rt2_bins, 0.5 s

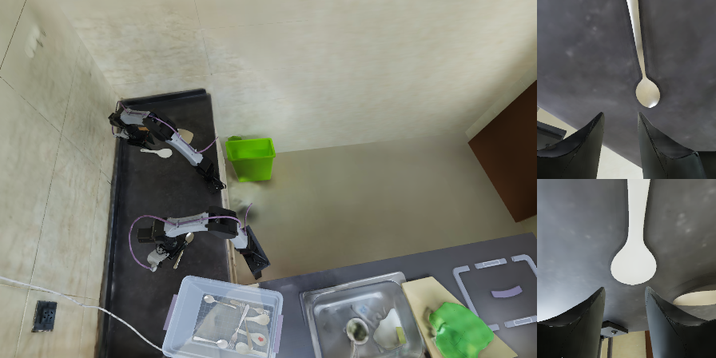R 217 -534 62, -5 6 -100, -62 -78 -1, 38. L 267 94 102, 12 12 -99, 47 -88 -5, 31. Camera 81 564 1363, -23 -40 -89, -87 49 0

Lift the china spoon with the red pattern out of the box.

0 132 178 130 130 129 154 145 120 150 177 140 112 104 162
